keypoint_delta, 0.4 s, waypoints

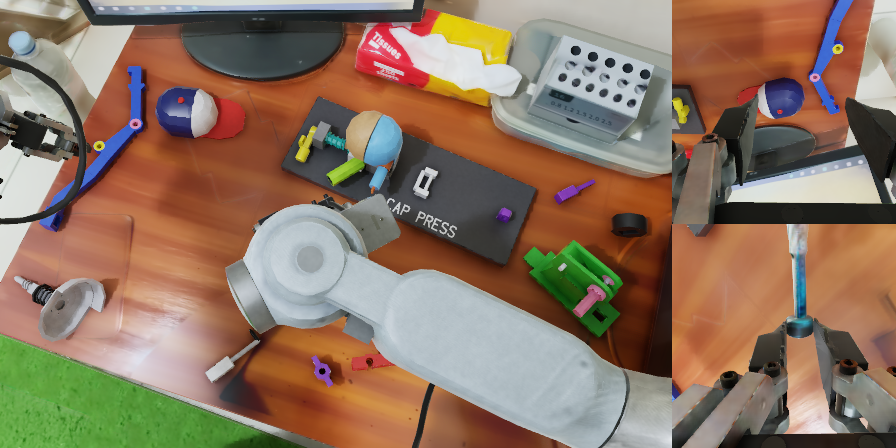R -66 752 209, -15 94 31, 45 34 -83, 16. L -301 634 303, 14 95 28, -91 1 42, 55. Camera 842, 0 95 31, 100 0 0

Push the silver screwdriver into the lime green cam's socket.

R471526526502500495489491523 L500500500496500502504500498
